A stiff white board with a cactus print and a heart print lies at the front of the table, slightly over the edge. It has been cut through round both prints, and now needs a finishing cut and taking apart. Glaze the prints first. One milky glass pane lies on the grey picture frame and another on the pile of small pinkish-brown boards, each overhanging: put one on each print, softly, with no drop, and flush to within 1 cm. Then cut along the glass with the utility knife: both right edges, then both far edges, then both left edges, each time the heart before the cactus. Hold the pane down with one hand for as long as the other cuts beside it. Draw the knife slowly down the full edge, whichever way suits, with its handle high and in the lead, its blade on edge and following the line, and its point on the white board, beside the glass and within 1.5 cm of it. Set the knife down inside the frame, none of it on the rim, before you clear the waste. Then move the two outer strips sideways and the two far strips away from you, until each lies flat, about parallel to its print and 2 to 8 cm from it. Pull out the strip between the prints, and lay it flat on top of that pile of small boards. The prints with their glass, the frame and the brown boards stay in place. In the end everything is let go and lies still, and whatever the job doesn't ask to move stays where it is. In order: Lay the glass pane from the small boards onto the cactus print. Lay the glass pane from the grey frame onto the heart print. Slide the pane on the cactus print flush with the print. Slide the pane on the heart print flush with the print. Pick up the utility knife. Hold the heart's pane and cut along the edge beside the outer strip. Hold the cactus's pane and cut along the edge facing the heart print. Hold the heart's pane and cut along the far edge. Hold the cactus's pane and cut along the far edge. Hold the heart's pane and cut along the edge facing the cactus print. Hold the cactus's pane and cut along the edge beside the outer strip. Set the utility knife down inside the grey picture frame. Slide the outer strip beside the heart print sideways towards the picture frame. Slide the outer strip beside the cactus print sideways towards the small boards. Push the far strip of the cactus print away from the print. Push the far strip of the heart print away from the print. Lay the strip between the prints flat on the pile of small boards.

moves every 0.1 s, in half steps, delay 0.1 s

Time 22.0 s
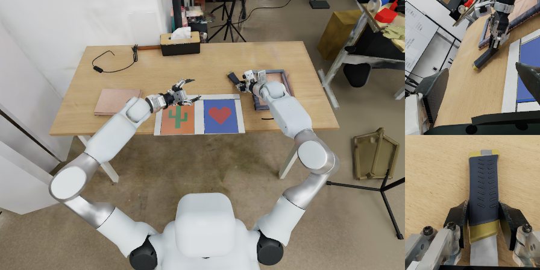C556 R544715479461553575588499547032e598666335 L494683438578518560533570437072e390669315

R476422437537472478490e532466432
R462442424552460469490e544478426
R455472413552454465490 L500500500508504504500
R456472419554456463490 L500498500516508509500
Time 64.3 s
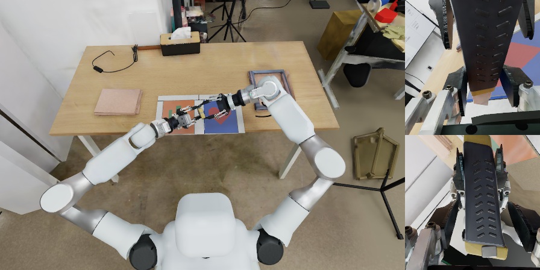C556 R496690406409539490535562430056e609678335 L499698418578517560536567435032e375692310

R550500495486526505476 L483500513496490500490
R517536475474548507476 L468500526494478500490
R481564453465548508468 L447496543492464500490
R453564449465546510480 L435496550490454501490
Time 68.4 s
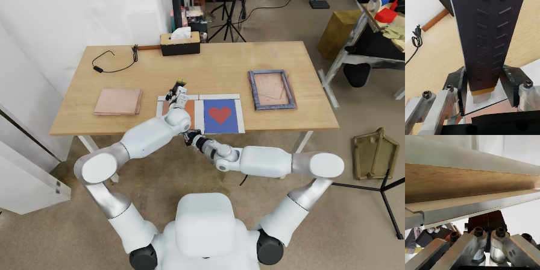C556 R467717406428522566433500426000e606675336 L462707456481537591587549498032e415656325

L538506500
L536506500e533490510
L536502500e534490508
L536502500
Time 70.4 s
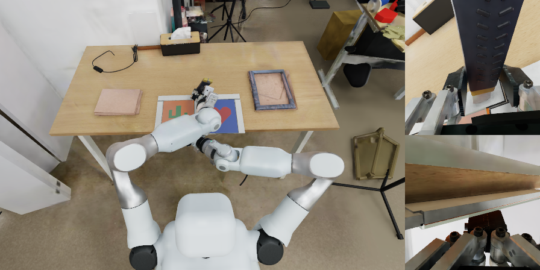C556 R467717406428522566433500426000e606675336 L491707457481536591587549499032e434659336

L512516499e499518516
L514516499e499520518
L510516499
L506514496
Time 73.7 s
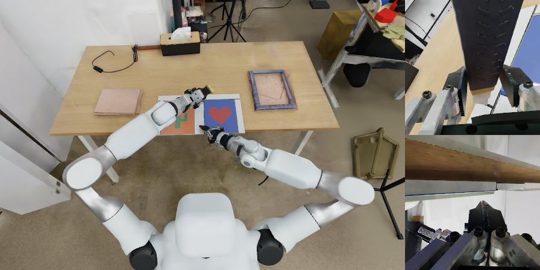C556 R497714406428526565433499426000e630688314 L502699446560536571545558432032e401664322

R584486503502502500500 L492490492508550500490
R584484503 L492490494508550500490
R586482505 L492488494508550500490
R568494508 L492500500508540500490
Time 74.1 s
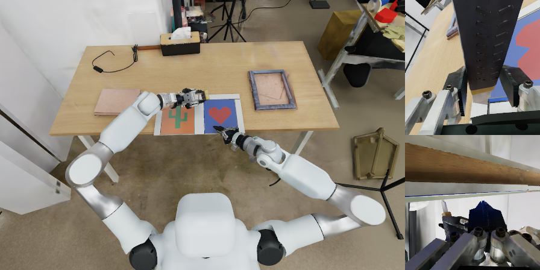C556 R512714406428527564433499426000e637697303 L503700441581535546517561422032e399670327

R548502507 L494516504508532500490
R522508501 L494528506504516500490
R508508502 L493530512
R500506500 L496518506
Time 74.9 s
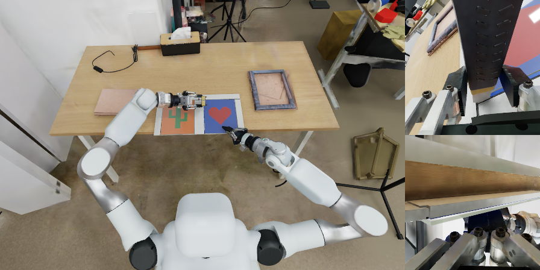C556 R520717407429525566432500427000e640705297 L503708440589534530502563423032e401677335

L494498504
L494498506
L496498504
L496498504
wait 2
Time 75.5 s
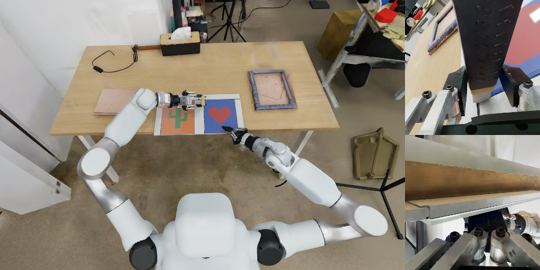C556 R520717407429525566432500427000e640705297 L503708441589535531502563423032e401677335

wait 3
L500504500
L500508496
L500510494
L501512484
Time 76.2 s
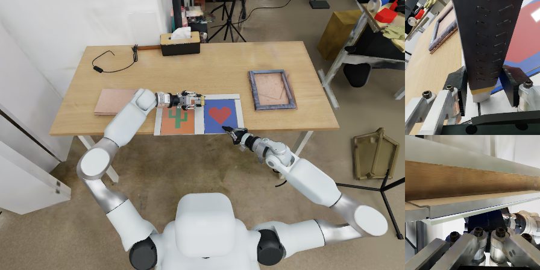C556 R520717407429525566432500427000e640705297 L502708441589534531503564423032e401678334

L501512476
L504510468
L506510462
L506510460
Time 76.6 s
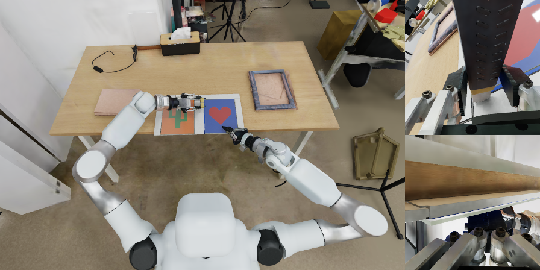C556 R520717407429525566432500427000e640705297 L502708436589533532503564424032e398677331

L504514460
L504516460
L504520458
L506518458
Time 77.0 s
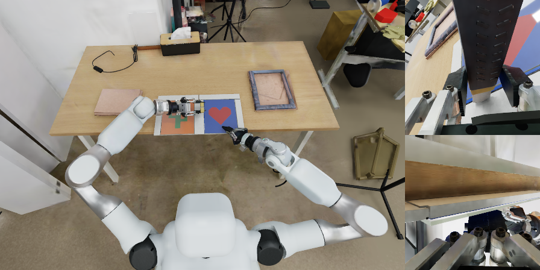C556 R520717407429525566432500427000e640705297 L502709431589533532504565424032e394676327

L506516458
L504514456
L504514456
L504514458
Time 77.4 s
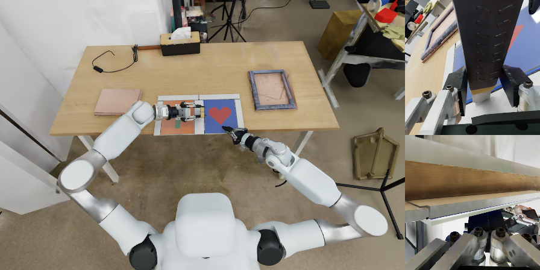C556 R520717407429525566432500427000e640705297 L502709424589533532504565424032e390675322

L504514458
L504514458
L506514458
L506512458
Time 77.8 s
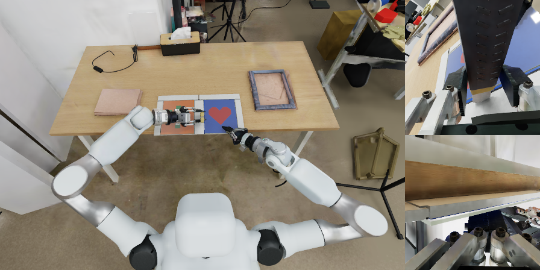C556 R520717407429525566432500427000e640705297 L502709417589533532504565424032e387675317

L504512458
L504512458
L504512460
L504512460
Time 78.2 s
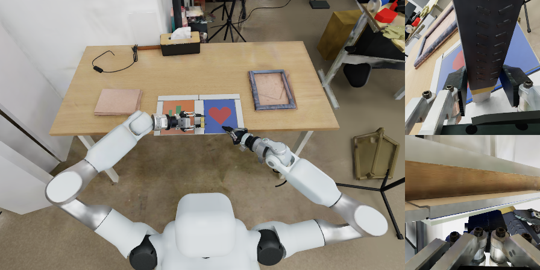C556 R520717407429525566432500427000e640705297 L503709410589533532503564424032e384675312

L504510460
L504510458
L504510458
L504510458
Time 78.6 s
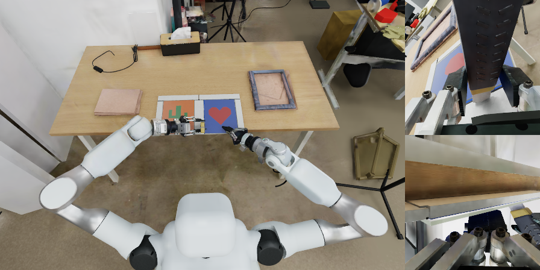C556 R520717407429525566432500427000e640705297 L503709403589533532503564423032e381676308

L504510460
L504512460
L504512464
L504512472
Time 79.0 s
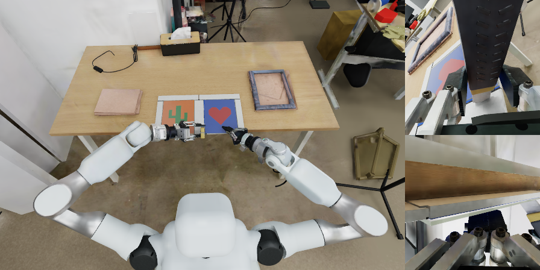C556 R520717407429525566432500427000e640705297 L503709397589533532503564424032e379677303

L503512476
L501512478
L501510478
L503514478
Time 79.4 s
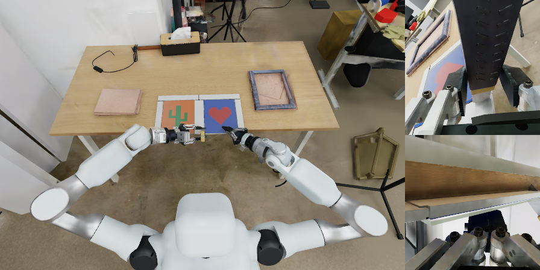C556 R520717407429525566432500426000e640705297 L503709393589533532503564424032e377678301

L503516482
L503516484
L503514484e494510500
L503514486
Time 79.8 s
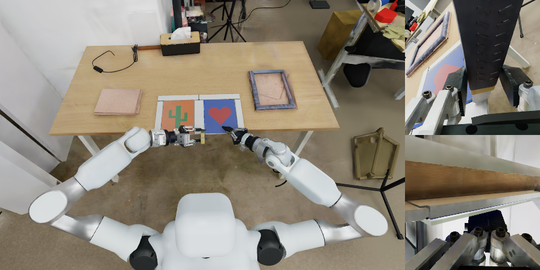C556 R520717407429525566432500426000e640705297 L503709391589533532504565424032e376679300

L503512488
L503512490
L503512490
L502512492
L502510492
L500500500500500500490
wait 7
L500480500
L500460500
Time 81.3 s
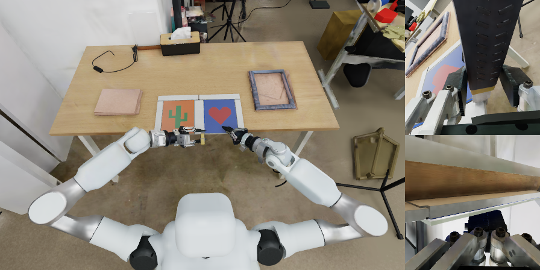C556 R520717407429525566432500426000e640705297 L503709390589533532503564423032e375680299

R500490500 L475442525
R500478498 L449434551504498500490
R466472498 L419452584504494498490
R430466500 L407472593504494498490
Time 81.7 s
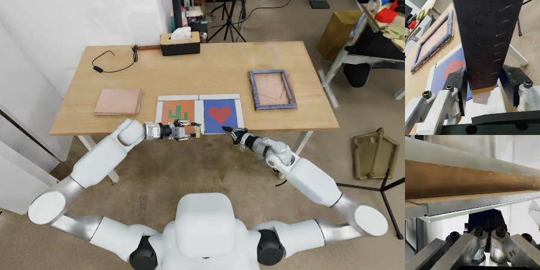C556 R519716407429526565432498427000e639703298 L496701395588535531502564423032e376679300

R406476497 L396490602504492500490
R398488494 L396492600504492500490
R396494492 L396490600502492500490
R394492492504500500500 L396490600502492500490
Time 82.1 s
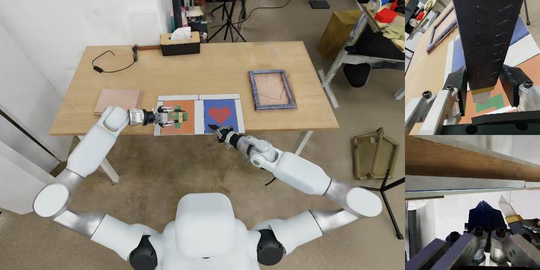C556 R501714407429526566432499427000e631689311 L477700413587535534504565424032e378680305

R396492494 L396488602504494498490
R394492492 L394488600504494498490
R408494497 L407502589504492500490
R418498499 L424512576504492500490
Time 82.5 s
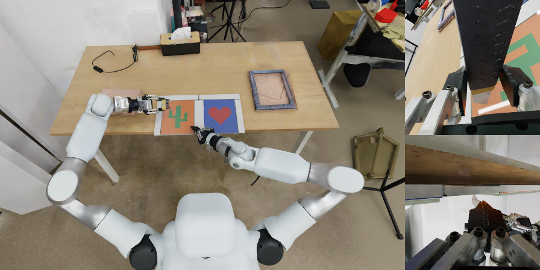C556 R480715406430526566432499427000e617678326 L457701432586536536505565424032e382681315

R454506501e454478531 L460526542
R484510501e481492513 L485530517
R502506502 L498522502
R500504498 L500514500
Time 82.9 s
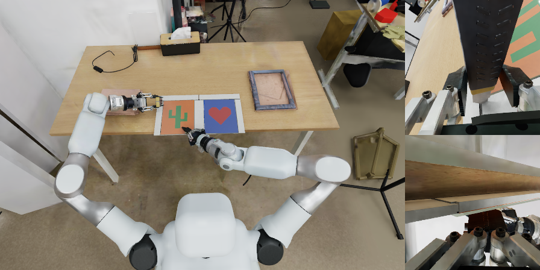C556 R472717406429525566432500427000e609674332 L450708439585536539507565425032e383684320

R500504498 Le494514500
R500504498 Le494512502
R500504498
R500504498
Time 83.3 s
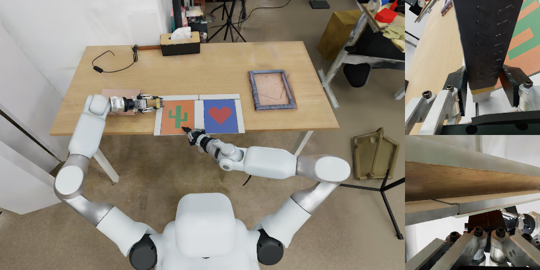C556 R472717406429524566432500427000e609674332 L450709439585535539507566425032e382686320

R500504498
R500504498
R500504498
R500504498
R500504498
R500504498 L498498502502500498490
R500504498 L498498498
R500504498 L498502496
R500504498 L501506488
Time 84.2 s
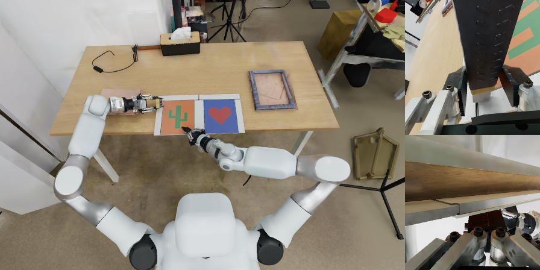C556 R472717406429524566432500427000e609674332 L449709439585534539508566426032e382687319

R500504498 L501506480
R500504498 L502508470
R500504498 L504506466
R500504498 L504506464
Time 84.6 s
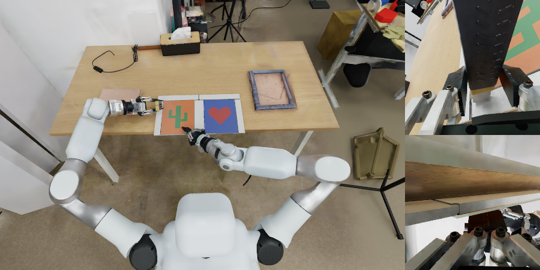C556 R472717406429524566432500427000e609674332 L449709434585534540508567426032e378687314

R500504498 L504506464e478514469
R500504498 L504506464e478516469
R500504498 L506506462
R500504498 L506508462
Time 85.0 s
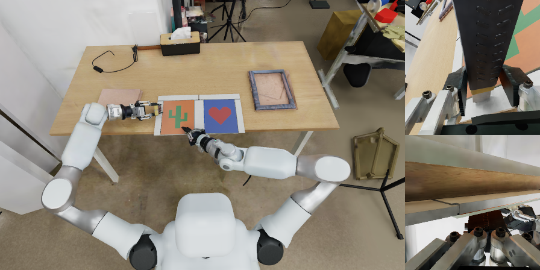C556 R472717406429524566432500427000e609674332 L449709427585534540508567426032e374689308

R500504498 L506508462
R500504498 L504506464
R500504498 L504506462
R500504498 L504506462
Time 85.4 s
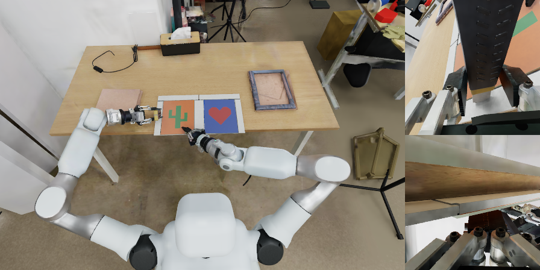C556 R472717406429524566432500427000e609674332 L450709420585534540508567426032e371691302

R500504498 L504506464
R500504498 L504506464
R500504498 L504504464
R500504498 L504508462
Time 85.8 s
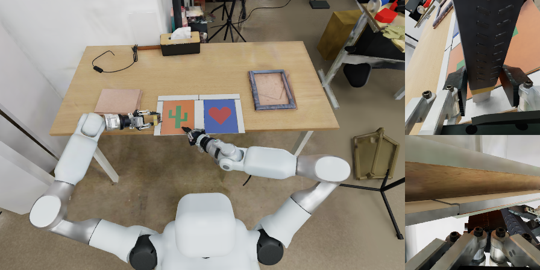C556 R472717406429524566432500427000e609674332 L450709414585534540508567426032e369694296

R500504498 L504508462
R500504498 L504504464
R500504498 L506508464
R500504498 L506508462
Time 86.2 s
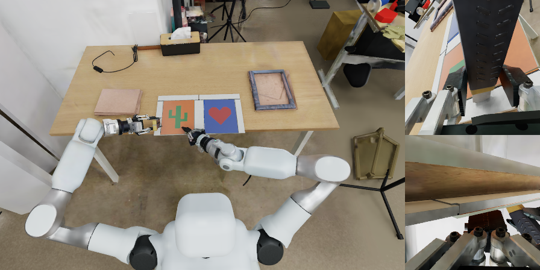C556 R472717406429524566432500427000e609674332 L450709407585534540508567426032e366697290

R500504498 L504508462
R500504498 L504508462
R500504498 L504506462
R500504498 L506504462
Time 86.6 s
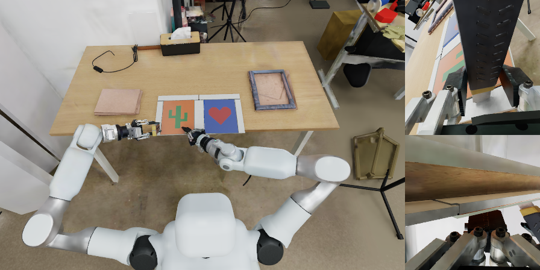C556 R472717406429524566432500427000e609674332 L450709401585533540509567426032e365701285

R500504498 L506508462
R500504498 L506508462
R500504498 L504506466
R500504498 L505510474
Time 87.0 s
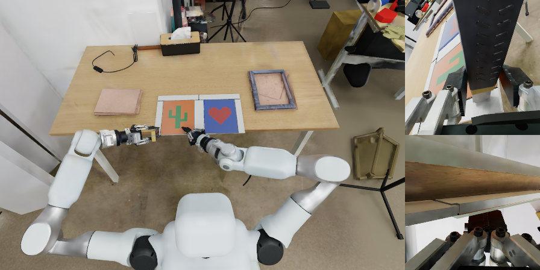C556 R472717406429524566432500427000e609674332 L451709394585533540509567426032e363706280

R500504498 L505514480
R500504498 L503512480
R500504498 L503508480
R500504498 L503508480
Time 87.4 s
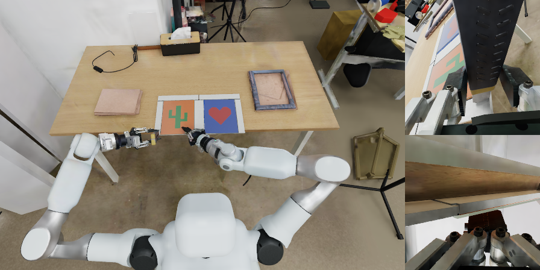C556 R472717406429524566432500427000e609674332 L451709391585533541509567427032e363709277

R500504496 L503508484
R500504496 L503508486
R500504498 L503506486
R500504498 L503504488
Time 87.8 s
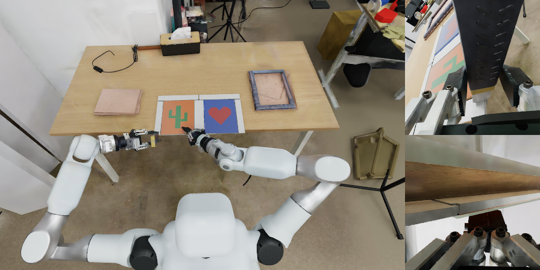C556 R472717406429524566432500427000e609674332 L451709389585533540509567426032e363711276

R500504498 L502504492
R500504496 L502506496
R500504498 L502504496
R500504498 L502504496
R500504498 L502504496
R500504498 L500500500
R500504496
R500504496
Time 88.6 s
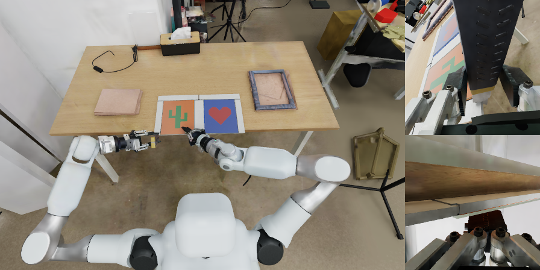C556 R472717406429524566432500427000e609674332 L451709387585534540508567426032e363711276

R500504498
R500504498
R500504496
R500504496
R500504498
R500504498
R500504498
R500504498
R500504496
R500504496 L500488500
R500504498 L500474500
R506490496 L506448504504500498490
R510478495 L509426511510498497490
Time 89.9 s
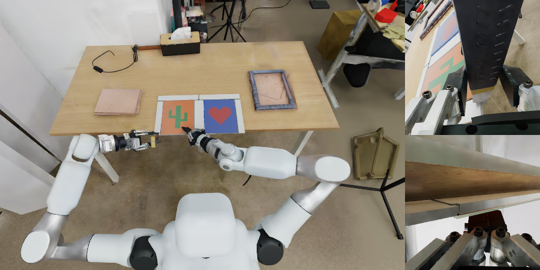C556 R472717406429525566432500427000e612675330 L452706387585535539507566425032e363709277

R557462479498502506514 L532440530523498491490
R600448464495504510506 L553460547531500488490
R584424467470514532518 L567488550531500488490
R544406470447520555514 L567494552533498488490
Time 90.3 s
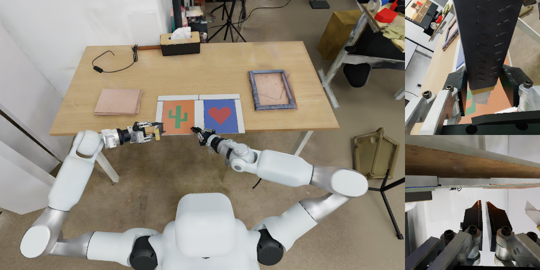C556 R487711401430527566429482432009e622679320 L461697397587520546514578439032e364704282

R521402477444522561526 L569496548533498488490
R519412487444524561518 L571494548535498490490
R515436491441524559523 L571494548535496490490
R514448493441524557515 L569494548535496490490
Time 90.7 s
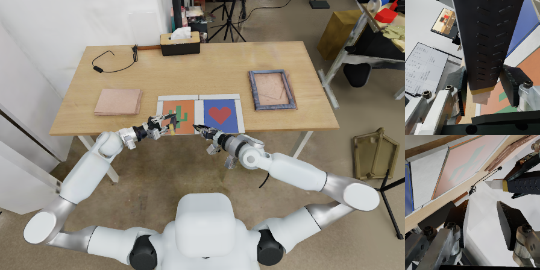C556 R491697397430528565440427466038e628683314 L474696408586501552522590462032e366699291

R512460495443524553519 L566494546533496490490
R512464495445524551512 L564492544531494490490
R510470497462518536511 L544492531522494493490
R508476498479510523506 L529492518514498495490
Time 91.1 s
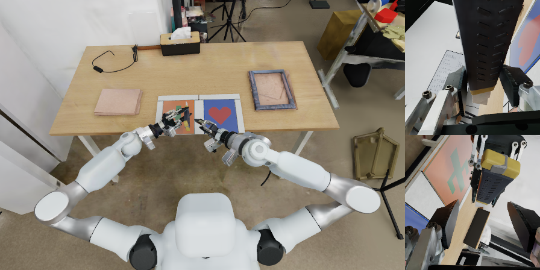C556 R492693396430530565465407505056e629685314 L485696417583487554527594480032e370695302

R506482500491506512500 L510486509508498496490
R506486502e500494492 L504488502
R502486502 L498486498
R502488500 L500484496
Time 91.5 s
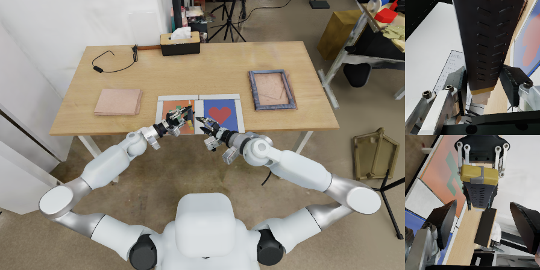C556 R493692395430530565472405514060e629685314 L488697419583485554528595484032e372695306

R502490500 L500484498
R502488500 L498484498
R502490502 L498488498
R502494502 L498492500
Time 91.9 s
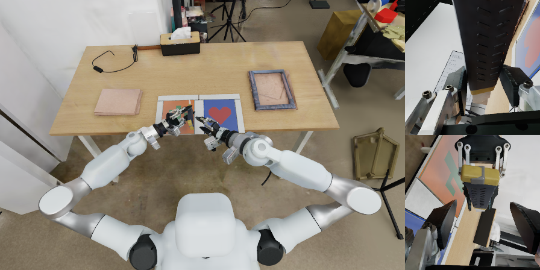C556 R493691395430530565472405513060e629685313 L488696419582484554528595485032e372695306

R502496502 L500496500
hold
hold
hold
